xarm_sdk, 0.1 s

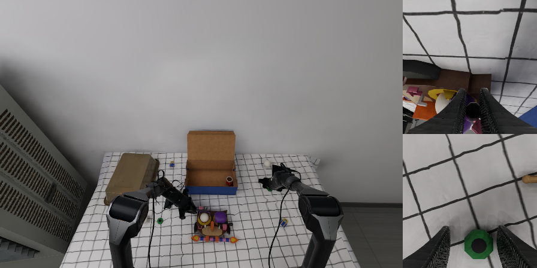R 424 -314 18, 31 -6 -95, -23 -97 -1, 42. L 282 87 42, -13 -60 -79, 99 -3 -14, 13. Camera -67 48 936, 69 1 -73, 1 -100 0
right.set_servo_cartesian([423.7, -313.6, 17.9, -179.3, -18.6, -13.5])
right.set_gripper_position(360)
left.set_servo_cartesian([282.1, 86.8, 41.8, -169.7, 37.0, 94.2])
left.set_gripper_position(110)

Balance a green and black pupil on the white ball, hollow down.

right.set_servo_cartesian([419.7, -317.6, 8.8, -179.8, -18.0, -13.9])
right.set_gripper_position(369)
left.set_servo_cartesian([282.0, 86.9, 41.7, -169.7, 37.0, 94.3])
left.set_gripper_position(58)
